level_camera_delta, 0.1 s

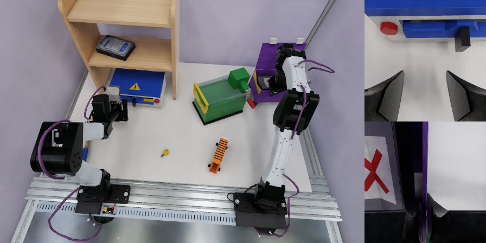R 444 786 640, 35 93 8, 7 6 -100, 5. L -274 824 565, 9 50 86, 99 1 -11, 60. Camera 888, 2 85 52, 100 -2 0

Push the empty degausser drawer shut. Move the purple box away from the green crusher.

R486477453499527494495 L500500500500500500501
